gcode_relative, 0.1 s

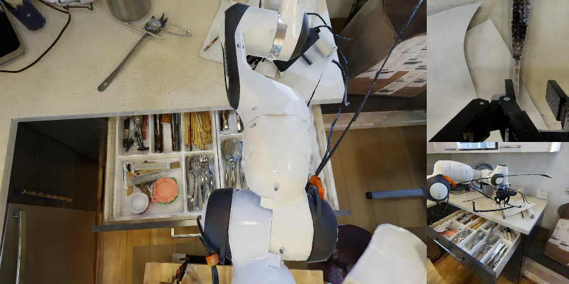R 779 -23 81, 6 6 -100, -74 67 0, 37. Camera 275 83 858, 28 2 -96, 7 -100 0

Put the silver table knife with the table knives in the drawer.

G91 G1 X1.5 Y1.4 Z-11.3 A0.0 B0.0 C0.0 S38.1
